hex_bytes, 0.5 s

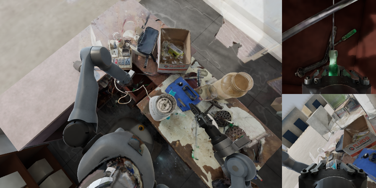R 249 623 75, -45 31 84, 70 71 11, 23. L -50 1183 309, 27 96 -2, 80 -23 -56, 23. Camera 1000, 0 98 21, 100 0 0

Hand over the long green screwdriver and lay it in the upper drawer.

8118227F27F57E17EAC5C7FA7FE88284782981DFFF
